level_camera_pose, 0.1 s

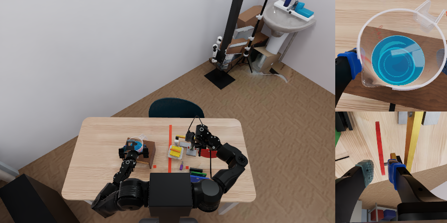R 184 1048 495, 22 97 10, 20 -14 97, 21. L -198 1099 511, 0 57 82, 100 -1 1, 95. Camera 1279, -1 82 57, 100 1 0
R546762374522597510520486597021 L450775378500557582600499501095

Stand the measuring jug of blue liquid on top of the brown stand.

R546762374522597510520486597022 L450775375499557582600500502095
